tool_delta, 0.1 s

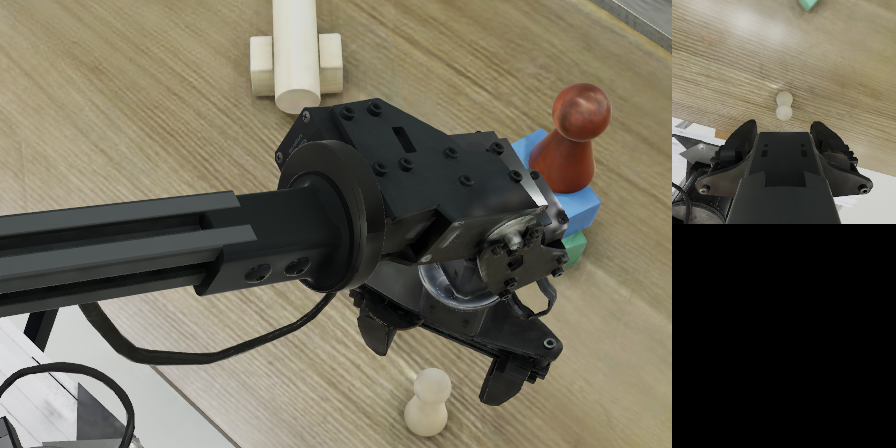R 53 496 195, -1 100 1, 91 1 -42, 50. Camera 601, 0 88 47, 100 0 0

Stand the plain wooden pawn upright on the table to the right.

done
